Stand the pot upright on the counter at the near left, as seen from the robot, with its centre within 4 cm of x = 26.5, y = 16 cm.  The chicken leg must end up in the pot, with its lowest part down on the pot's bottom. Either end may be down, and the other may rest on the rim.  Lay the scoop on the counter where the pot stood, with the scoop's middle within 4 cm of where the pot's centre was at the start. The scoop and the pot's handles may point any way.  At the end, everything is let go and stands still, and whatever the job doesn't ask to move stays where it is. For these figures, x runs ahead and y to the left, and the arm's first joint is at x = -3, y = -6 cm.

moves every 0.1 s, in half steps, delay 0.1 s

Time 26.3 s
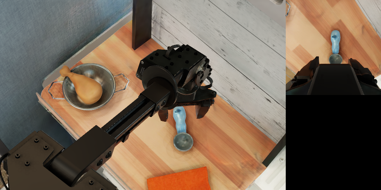C562 R518671333500600499400500492048

hold
hold
hold
hold
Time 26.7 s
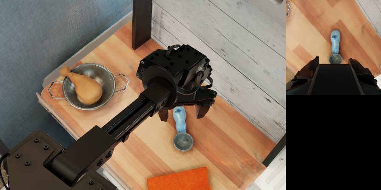C562 R518671333500600499400500492048

hold
hold
hold
hold
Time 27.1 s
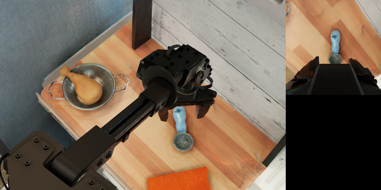C562 R518671333500600499400500491048

done
